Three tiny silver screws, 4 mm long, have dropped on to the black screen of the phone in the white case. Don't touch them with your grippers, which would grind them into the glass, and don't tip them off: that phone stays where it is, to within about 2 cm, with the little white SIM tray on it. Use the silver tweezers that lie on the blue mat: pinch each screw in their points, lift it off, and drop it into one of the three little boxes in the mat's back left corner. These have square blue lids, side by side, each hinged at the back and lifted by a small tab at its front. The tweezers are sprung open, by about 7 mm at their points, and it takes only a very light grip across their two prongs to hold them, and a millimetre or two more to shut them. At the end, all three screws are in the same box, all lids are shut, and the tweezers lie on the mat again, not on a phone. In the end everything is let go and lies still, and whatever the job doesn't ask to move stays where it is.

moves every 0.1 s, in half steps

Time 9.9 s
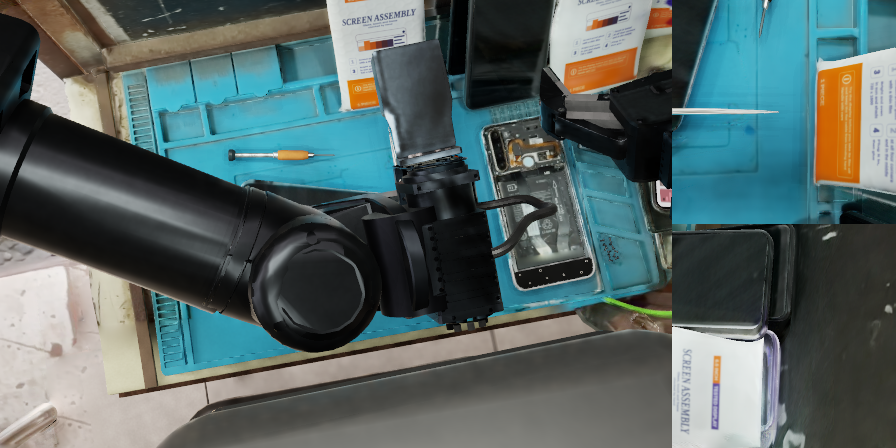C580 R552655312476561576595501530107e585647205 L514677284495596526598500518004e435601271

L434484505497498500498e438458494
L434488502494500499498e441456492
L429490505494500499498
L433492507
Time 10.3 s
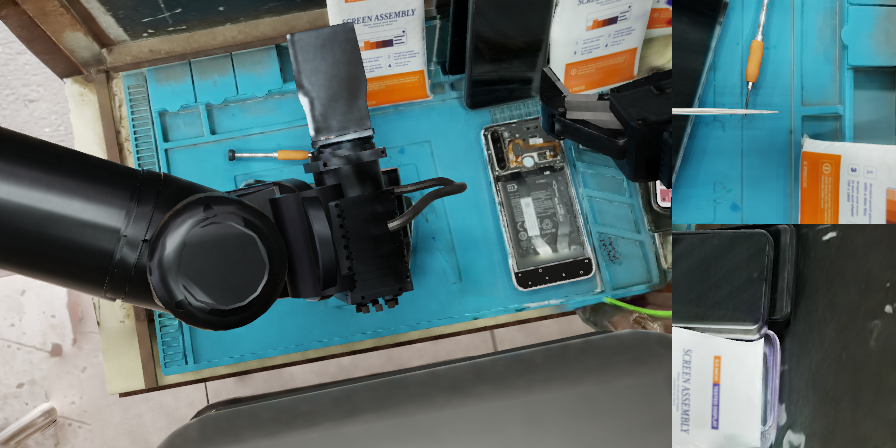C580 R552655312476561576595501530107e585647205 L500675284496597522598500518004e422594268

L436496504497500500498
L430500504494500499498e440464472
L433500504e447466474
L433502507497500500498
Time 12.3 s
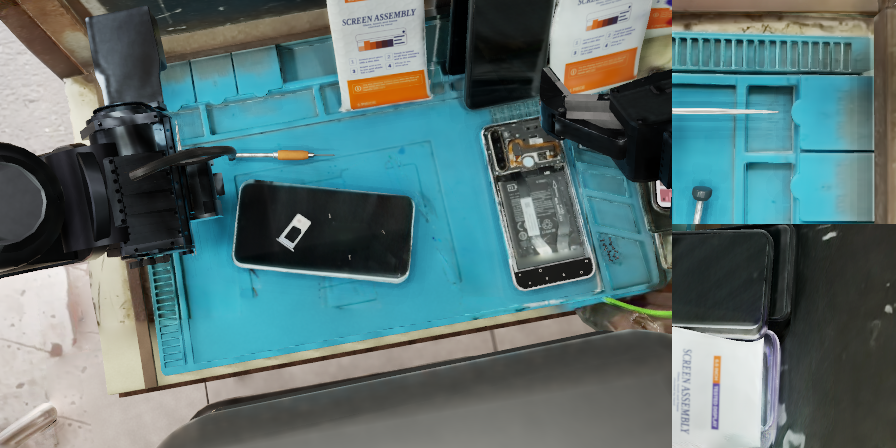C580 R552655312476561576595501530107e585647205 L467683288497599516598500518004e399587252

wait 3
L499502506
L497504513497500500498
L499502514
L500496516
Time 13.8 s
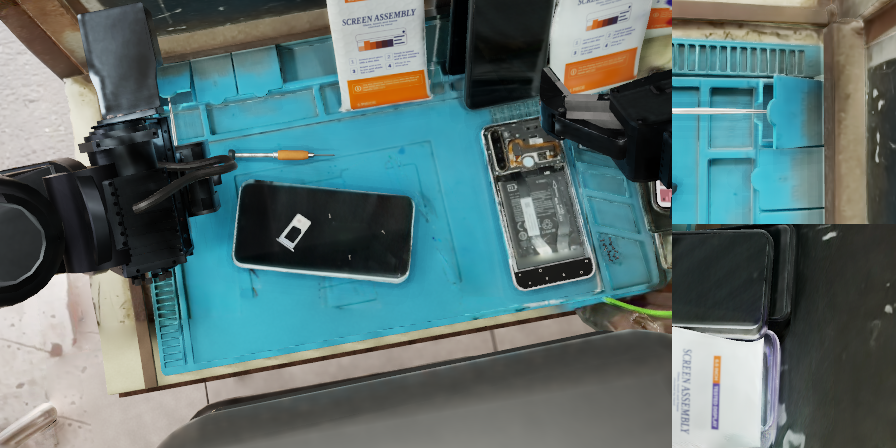C580 R552655312476561576595501530107e585647205 L466680293494595531598500518004e398587251

L497492513508500501498
L499490511e496504495
L498492510
L499494511
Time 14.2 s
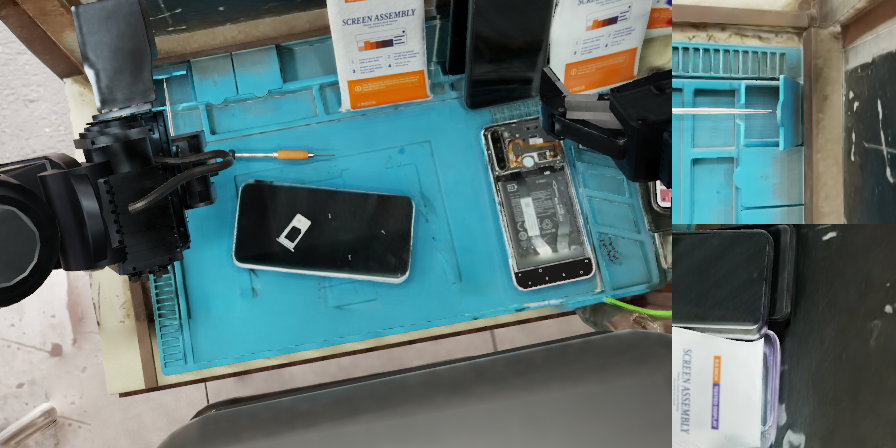C580 R552655312476561576595501530107e585647205 L465679295494594533598500518004e397588250

L500510503
L502520499
L503524495
L503518495
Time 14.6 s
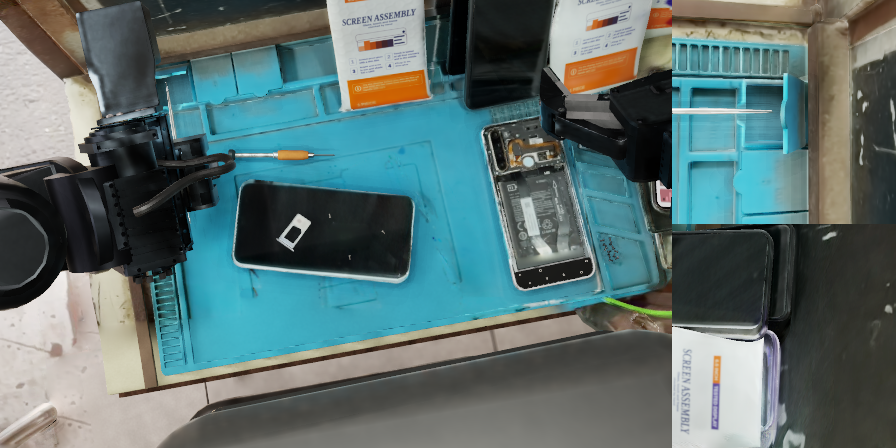C580 R552655312476561576595501530107e585647205 L465682295494594534598500518004e398589251

L503510497
L502508499
L501510502
L500512500
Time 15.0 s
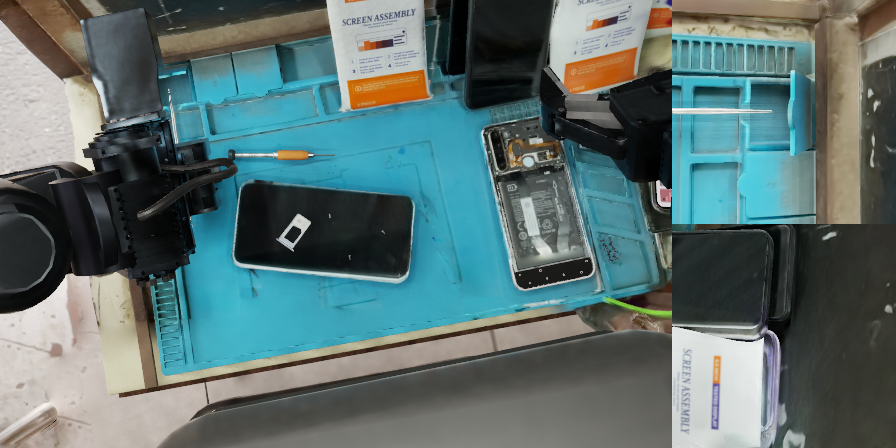C580 R552655312476561576595501530107e585647205 L465684295494594533598500518004e398590251

L500512500
L502512499
L503508500
L503504500
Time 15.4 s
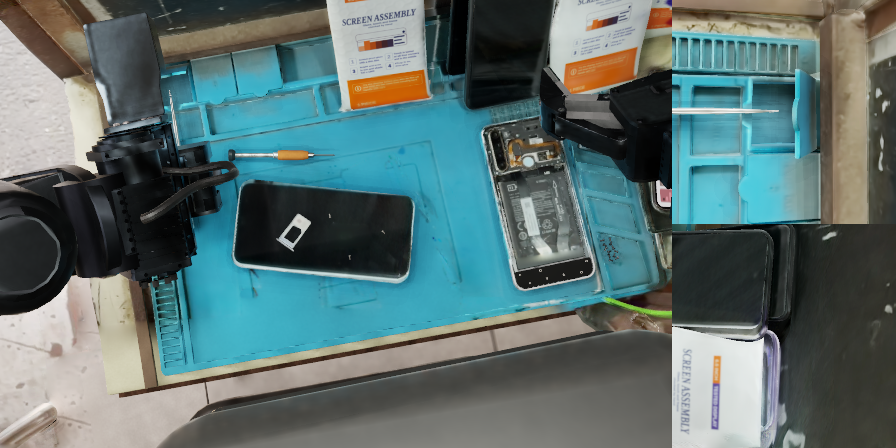C580 R552655312476561576595501530107e585647205 L465686295494594533598500518004e399591251

hold
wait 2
L503500500501500502514
L503500500501500502505
L502502499
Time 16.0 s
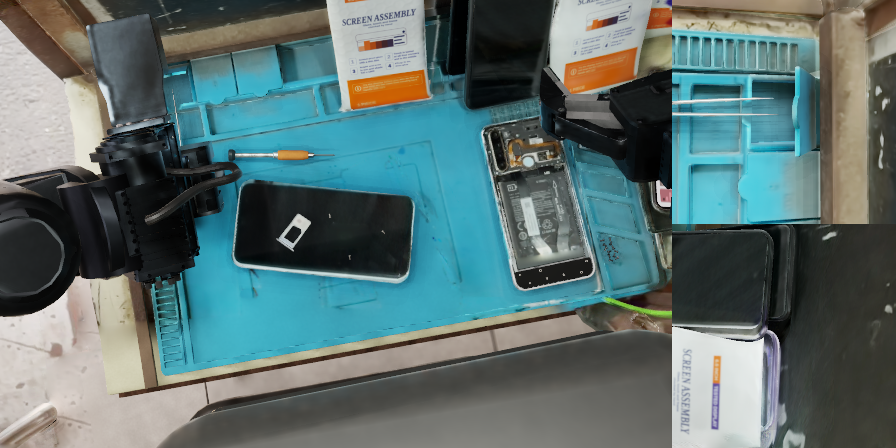C580 R552655312476561576595501530107e585647205 L465686295494594534598500518010e399591252

hold
hold
hold
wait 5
L500492497
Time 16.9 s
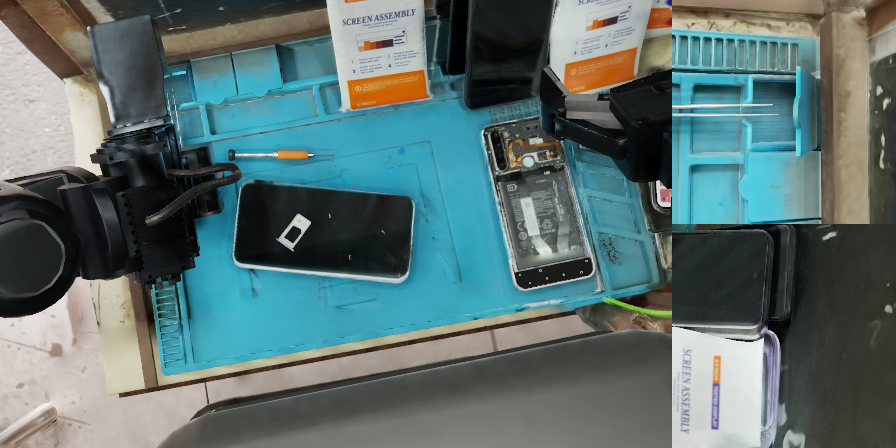C580 R552655312476561576595501530107e585647205 L465686295493594534598500518006e399591252

L500486497
L515476480499500498500
L529472463496498498500
L547472453489500496500
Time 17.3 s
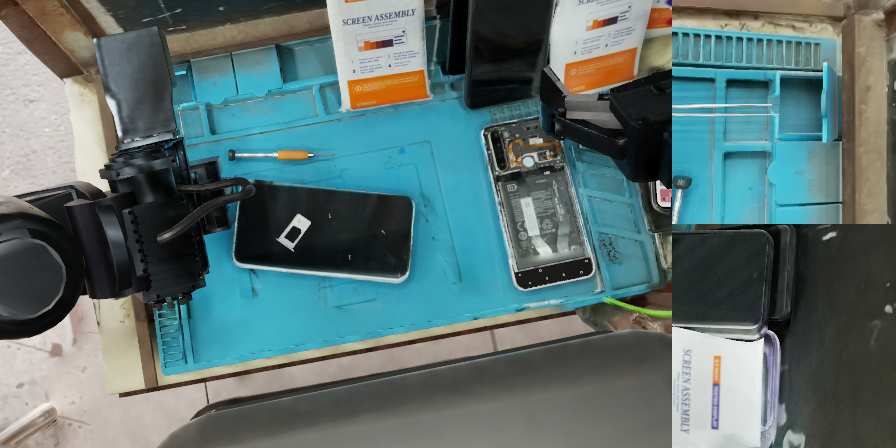C580 R552655312476561576595501530107e585647205 L468683291493594532598501519006e399591251

L555474454485502494500
L555476462486502496500
L555478462486500496500
L560480460483500496500
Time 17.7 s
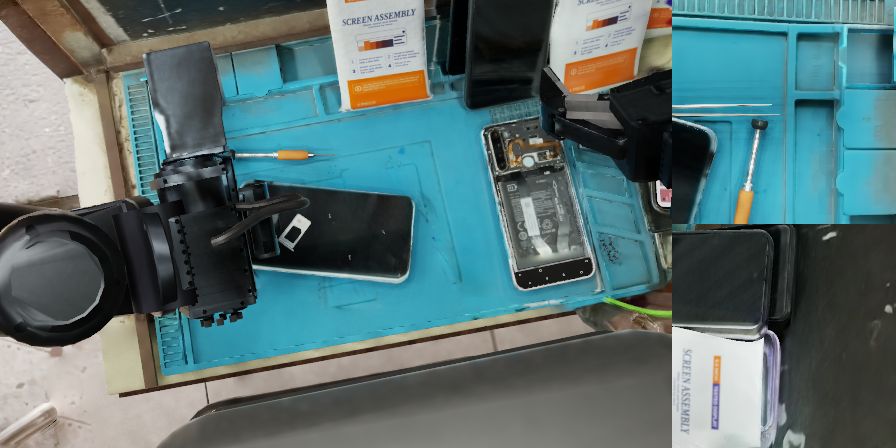C580 R552655312476561576595501530107e585647205 L479678280495598520598501519006e403592256

L557482463483502496500
L559484464485502494500
L562486462482500494500
L559488464483502496500
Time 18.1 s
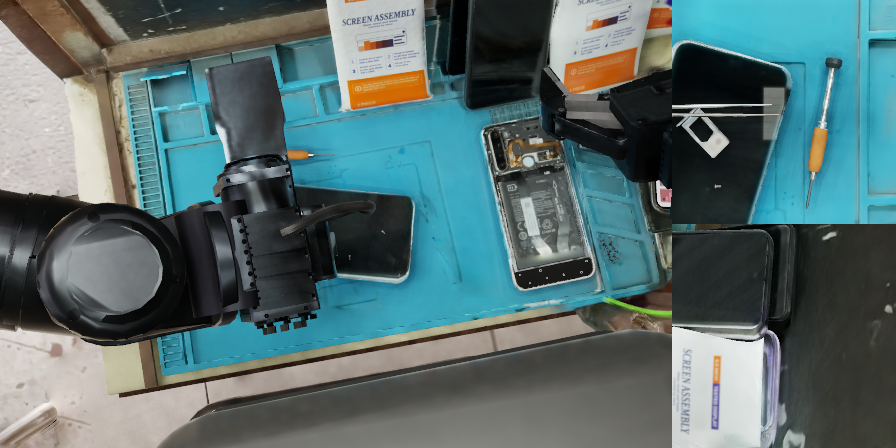C580 R552655312476561576595501530107e585647205 L491675272498600507598501518006e410594261

L549496472489500496500
L542502475493500498500e537498526
L533506477493500498500e535490526
L525502487
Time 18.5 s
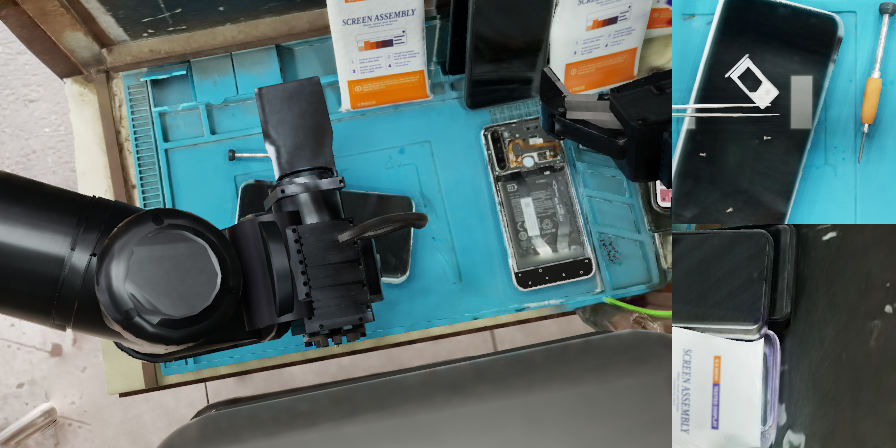C580 R552655312476561576595501530107e585647205 L499676267500600501598500518006e417595266

L519502492497500500500
L518502490
L513500494e516488513
L509504495e515486511
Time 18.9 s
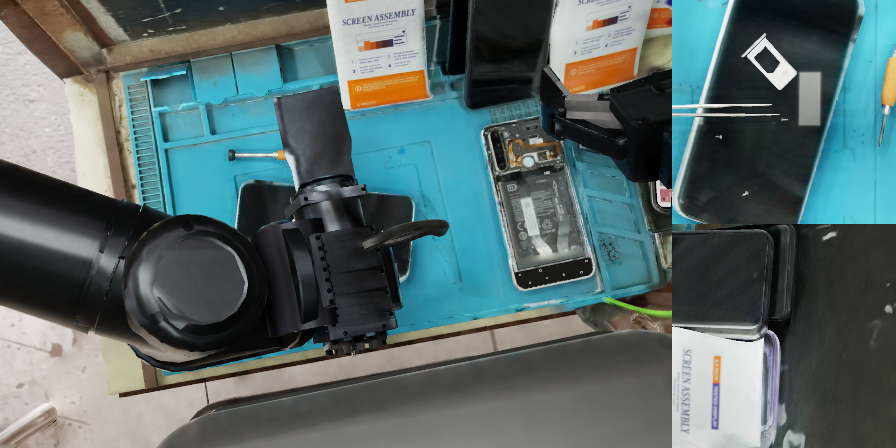C580 R552655312476561576595501530107e585647205 L502676265500600500598500519006e420595268

L506506498
L506508498
L507508499
L506508498
